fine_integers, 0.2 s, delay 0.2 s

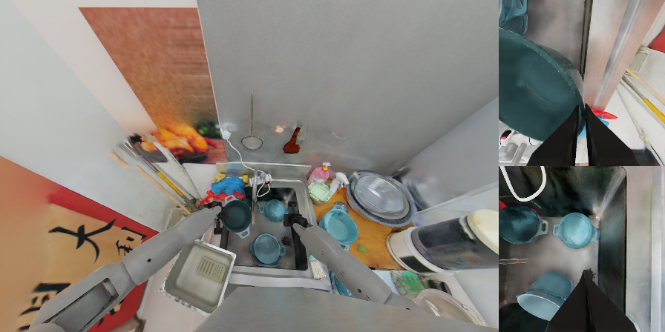R 447 -188 275, 46 0 -89, -1 -100 0, 0. L 445 219 331, 24 1 -97, -4 100 0, 10. Base. Camera 161 57 1159, 62 0 -79, 1 -100 0
44723,-18795,27518,30516,-96,7449,0,44539,21927,33084,-575,29002,114,975,0,0,0

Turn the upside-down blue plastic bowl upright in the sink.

44735,-18814,27526,30497,-121,7471,0,44465,21011,33171,-636,28945,-119,0,-2,0,2
